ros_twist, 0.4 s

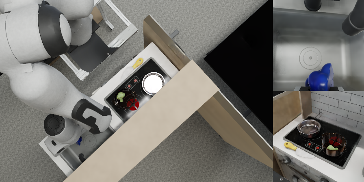R 348 -290 75, 21 -15 -97, 0 -99 16, 16. Camera 418 -10 1217, -4 2 -100, 67 74 -1

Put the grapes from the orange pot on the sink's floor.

twist: {linear: {x: 0.001, y: 0.001, z: -0.001}, angular: {x: 0.00, y: 0.00, z: 0.00}}
gripper: {position: 0.000}
